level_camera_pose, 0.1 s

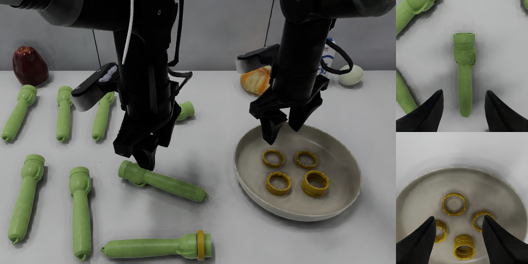R 146 355 389, 2 100 -1, 85 -1 52, 50. L -62 342 323, -1 100 0, 37 0 93, 42. Camera 429, 1 68 73, 100 -1 0
R536589347502600499585499552050 L485585331499600500537500593042

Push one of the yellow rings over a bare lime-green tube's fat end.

R536591347502600497585500553050 L485588330499600499536501593042
